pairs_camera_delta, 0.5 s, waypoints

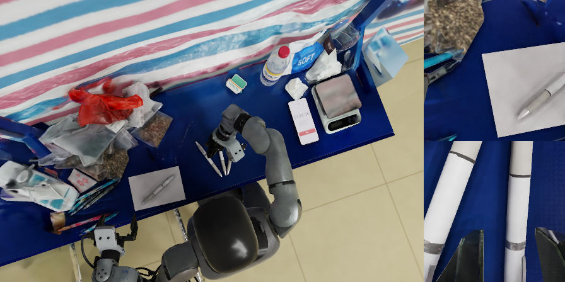R 0 41 1160, -33 57 75, -66 43 -62, 24. L -262 216 980, 2 -74 67, 100 -2 -5, 82. Camera 1182, 0 -11 -99

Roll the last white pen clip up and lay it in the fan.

R: position x=+1 y=-1 z=-27 rotation rx=+9.9 ry=+13.5 rz=-0.2 grip=+1 | L: position x=+0 y=+0 z=+0 rotation rx=+0.0 ry=-0.1 rz=+0.0
